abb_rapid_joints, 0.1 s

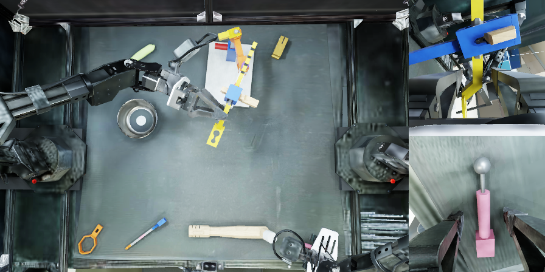R joints 54 7 37 0 44 74, -257 -292 13, -1 0 -100, 94 -33 -1, 39. L joints 32 9 24 -111 60 59, 96 -32 261, -40 -92 -1, -32 12 94, 35. Camera 1 -7 855, 8 2 -100, 0 -100 -2
T_ROB_R: MoveAbsJ [54.5,7.1,37.4,0.5,44.4,73.8], vmax, fine, tool0;
T_ROB_R: g_MoveTo 39.0;
T_ROB_L: MoveAbsJ [32.1,9.2,24.4,-111.4,60.3,59.4], vmax, fine, tool0;
T_ROB_L: g_MoveTo 34.8;

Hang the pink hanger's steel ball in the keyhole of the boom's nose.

T_ROB_R: MoveAbsJ [54.4,7.4,37.2,0.5,44.8,73.6], vmax, fine, tool0;
T_ROB_R: g_MoveTo 0.0;
T_ROB_L: MoveAbsJ [32.0,9.2,24.2,-111.4,60.2,59.2], vmax, fine, tool0;
T_ROB_L: g_MoveTo 0.0;
